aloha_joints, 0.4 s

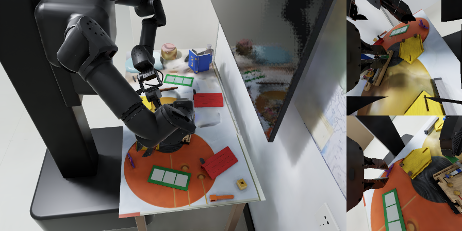R joints -51 -40 95 -96 -128 69 -48, 123 -166 72, -48 -5 -88, 62 -73 -29, 30. L joints -61 45 -130 -116 -77 22 -30, 240 20 62, 34 -56 -75, 27 83 -49, 13. Camera 194 -895 1032, 7 70 -71, 100 -9 0
[-1.065, 0.782, -2.273, -2.030, -1.348, 0.379, -0.523, 0.12, -0.887, -0.704, 1.659, -1.670, -2.227, 1.196, -0.834, 0.28]

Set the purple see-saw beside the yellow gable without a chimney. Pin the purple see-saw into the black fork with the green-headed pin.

[-1.065, 0.782, -2.273, -2.030, -1.348, 0.379, -0.523, 0.00, -0.802, -0.904, 1.550, -1.994, -1.681, 1.224, -0.397, 0.28]
